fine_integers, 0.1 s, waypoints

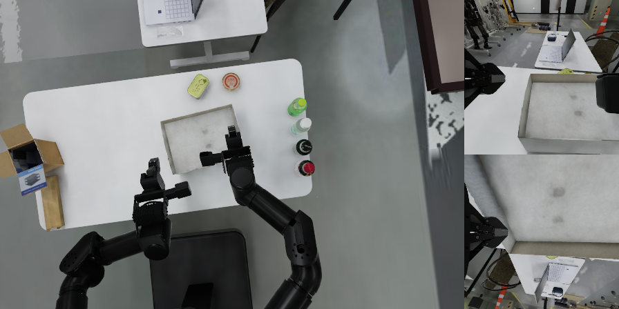R 635 -264 170, 67 3 -74, 73 10 67, 0. L 538 15 262, 75 3 -66, -66 -10 -75, 0. Camera 470 -233 1366, 6 -2 -100, -11 -99 1
63487,-26423,17035,16842,18813,6835,0,53757,1508,26228,-18194,16256,-7934,0

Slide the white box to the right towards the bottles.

63670,-26507,13885,16705,18961,7466,0,53742,1569,26172,-18228,16234,-7916,0
